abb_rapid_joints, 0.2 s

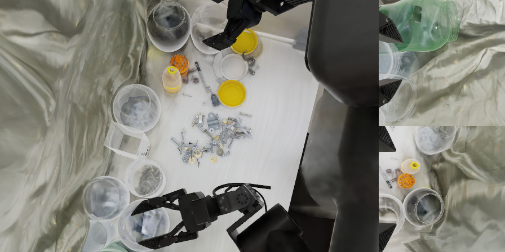R joints 38 -9 -3 -158 -1 79 8, 267 -240 268, 56 5 -83, 14 -99 3, 103. L joints 28 20 -35 -95 12 -28 67, 275 253 209, 80 52 -29, 54 -84 -1, 58. Camera 183 169 1049, 6 -20 -98, -96 -29 0
T_ROB_R: MoveAbsJ [38.0,-8.6,-3.3,-157.7,-1.2,78.5,7.7], vmax, fine, tool0;
T_ROB_R: g_MoveTo 103.0;
T_ROB_L: MoveAbsJ [28.1,20.3,-34.9,-95.1,11.6,-28.1,67.0], vmax, fine, tool0;
T_ROB_L: g_MoveTo 57.7;

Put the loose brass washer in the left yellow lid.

T_ROB_L: g_MoveTo 58.3;
